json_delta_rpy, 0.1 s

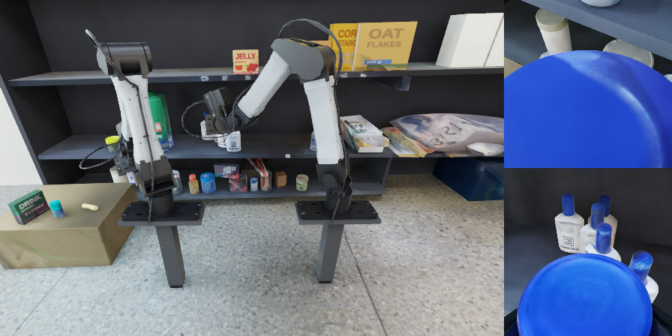R 353 110 147, 94 20 -29, 22 -97 3, 58. L 288 413 8, 70 38 -60, 49 -87 3, 83. Camera -556 -1 439, 89 -1 -46, -1 -100 0

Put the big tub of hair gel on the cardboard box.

{"right": {"position": {"x": 1.5, "y": 2.6, "z": -2.5}, "rotation": {"roll": -0.1, "pitch": 0.1, "yaw": -0.2}, "grip": 0.52}, "left": {"position": {"x": 0.3, "y": 6.6, "z": -0.3}, "rotation": {"roll": 0.2, "pitch": -0.2, "yaw": 0.9}, "grip": 0.72}}
